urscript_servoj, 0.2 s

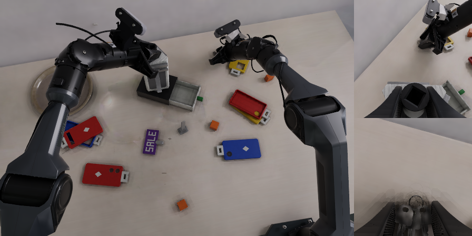R joints -8 149 -118 25 29 -38, 633 -259 14, 60 21 -77, 33 -95 0, 35. L joints -20 137 -127 -47 50 61, 539 -14 210, 39 -71 -59, -88 -48 -1, 24. Camera 116 11 764, 37 -8 -92, -21 -98 0
servoj([-0.1436, 2.6052, -2.0633, 0.4415, 0.5043, -0.6570]) # right
rq_move(165) # right
servoj([-0.3515, 2.3974, -2.2113, -0.8192, 0.8812, 1.0674]) # left
rq_move(194) # left

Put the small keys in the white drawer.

servoj([-0.1386, 2.5478, -2.0873, 0.3897, 0.5787, -0.6032]) # right
rq_move(255) # right
rq_move(255) # left
